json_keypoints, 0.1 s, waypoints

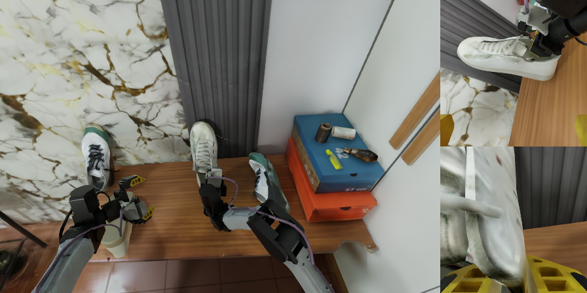R 519 -9 103, 98 -13 -12, -14 -99 -3, 17. L 364 225 231, 60 -76 -25, -59 -21 -78, 94. Camera -56 4 872, 69 -5 -72, -8 -100 -2
{"right": {"points": [400.9, 6.7, 117.9, 521.5, 9.0, 103.7, 516.3, -27.8, 102.4]}, "left": {"points": [292.1, 315.7, 261.2, 330.8, 212.8, 186.5, 397.7, 236.4, 276.0]}}

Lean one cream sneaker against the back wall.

{"right": {"points": [410.0, 5.3, 116.2, 528.2, 1.9, 93.1, 525.9, -18.0, 93.0]}, "left": {"points": [292.9, 316.6, 260.2, 330.8, 213.4, 185.4, 397.8, 236.3, 275.3]}}
